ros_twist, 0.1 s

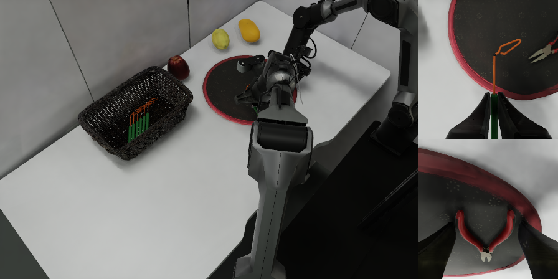R 353 -261 20, -5 34 -94, -99 -12 1, 73. L 323 -72 104, 33 -15 -93, -42 -91 -1, 7. Camera -14 451 839, 38 -39 -84, -71 -71 1

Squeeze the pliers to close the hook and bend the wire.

right_twist: {linear: {x: 0.000, y: 0.000, z: 0.000}, angular: {x: 0.00, y: 0.00, z: 0.00}}
right_gripper: {position: 0.073}
left_twist: {linear: {x: 0.109, y: 0.091, z: 0.046}, angular: {x: -0.02, y: -0.04, z: -0.08}}
left_gripper: {position: 0.000}
